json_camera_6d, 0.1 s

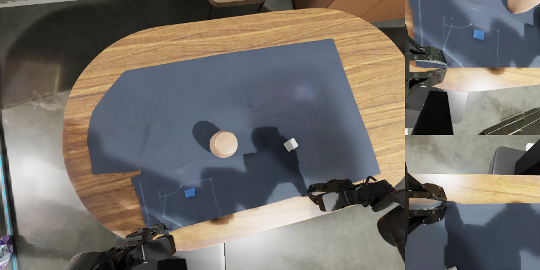R 399 217 854, -25 25 94, -22 -96 20, 9. L -123 322 768, 34 11 93, 23 95 -20, 9. Camera 849, 14 -15 -98
{"right": {"position": [0.399, 0.217, 0.854], "rotation": [-0.943, 0.157, -0.294, -0.221, -0.955, 0.197], "gripper": 0.009}, "left": {"position": [-0.123, 0.322, 0.768], "rotation": [0.913, -0.279, -0.297, 0.228, 0.954, -0.195], "gripper": 0.009}}

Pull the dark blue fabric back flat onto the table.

{"right": {"position": [0.407, 0.235, 0.855], "rotation": [-0.944, 0.153, -0.292, -0.223, -0.949, 0.224], "gripper": 0.000}, "left": {"position": [-0.116, 0.336, 0.767], "rotation": [0.908, -0.283, -0.308, 0.227, 0.952, -0.207], "gripper": 0.000}}
